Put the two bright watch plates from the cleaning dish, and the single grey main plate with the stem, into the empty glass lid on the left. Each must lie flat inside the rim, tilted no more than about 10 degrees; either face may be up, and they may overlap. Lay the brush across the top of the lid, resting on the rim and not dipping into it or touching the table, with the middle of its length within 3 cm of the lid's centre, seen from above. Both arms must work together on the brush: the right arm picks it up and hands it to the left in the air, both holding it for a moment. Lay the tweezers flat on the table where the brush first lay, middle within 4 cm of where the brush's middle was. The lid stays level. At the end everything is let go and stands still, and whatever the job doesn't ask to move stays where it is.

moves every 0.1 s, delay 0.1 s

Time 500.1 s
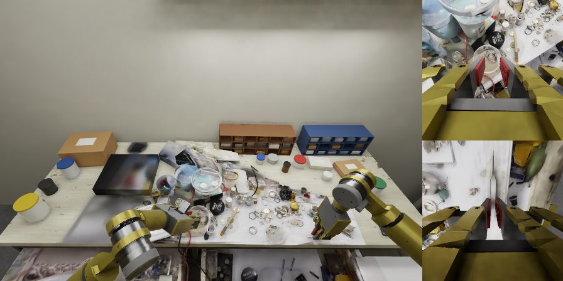C541 R602699337499600501497501400008e635629270 L485669341532582548583500445027e411642260 E500541

Re495503499
hold
hold
hold
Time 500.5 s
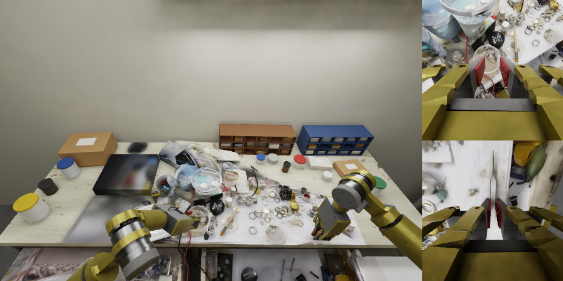C541 R603700337499600501497501400008e634629270 L485669341532582548583500445027e411642260 E500541

R500500500500500499514
R499500500500500500511
R499500500500499500507
hold
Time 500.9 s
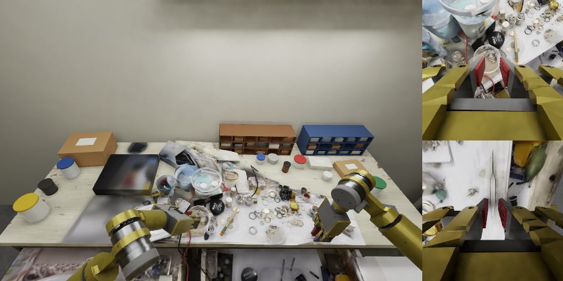C541 R603700337500600501497501400018e634629270 L485669341532582548583500445027e411642260 E500541

hold
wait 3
R500495500
R500491500
R500481501
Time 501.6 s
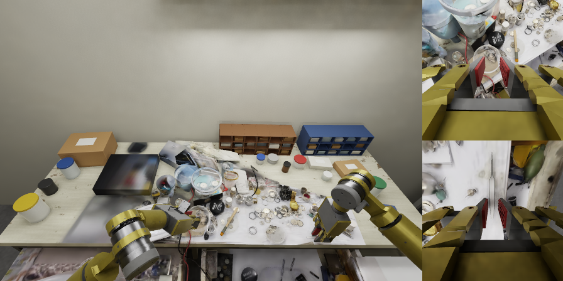C541 R603699336500600501498501400018e634629270 L485669341532582548583500445027e411642260 E500541

R500472501
R500464502
R500458501
R499467502e492497511
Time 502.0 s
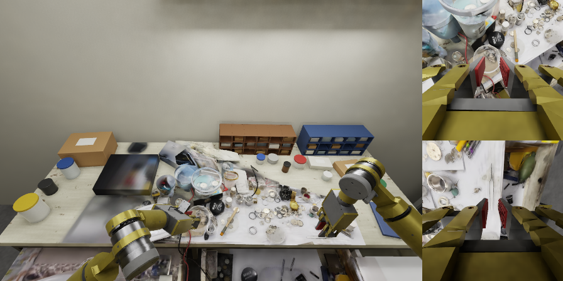C541 R603685336500600500498500400018e634627274 L485669341532582548583500445027e411642260 E500541

R499478502e491499508
R498490501
R499497501
R500499500
